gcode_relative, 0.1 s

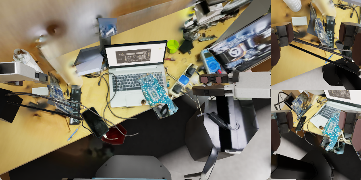R 489 -286 277, 17 87 -46, 70 -43 -56, 101. L 466 421 326, 28 0 -96, 5 -100 1, 102. Camera 73 -18 1241, 37 1 -93, 2 -100 0

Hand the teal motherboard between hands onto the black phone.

T1 G91 G1 X13.0 Y-18.7 Z-4.0 A2.5 B1.3 C-4.2 S101.0
